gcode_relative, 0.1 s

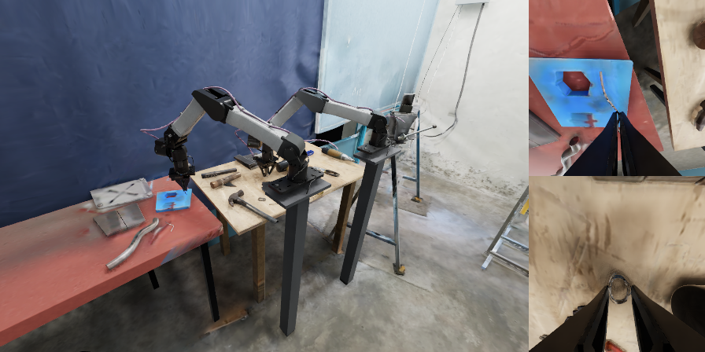R 396 61 19, 6 0 -100, 7 -100 1, 28. L 420 488 80, 1 2 -100, -40 -92 -2, 3. Camera -487 746 646, 69 -52 -50, -60 -80 0

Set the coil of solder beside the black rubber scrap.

T1 G91 G1 X-0.1 Y-0.4 Z-1.9 A0.2 B-0.2 C-0.1 S0.0
T2 G91 G1 X0.0 Y0.4 Z-2.9 A0.0 B0.0 C0.0 S0.0
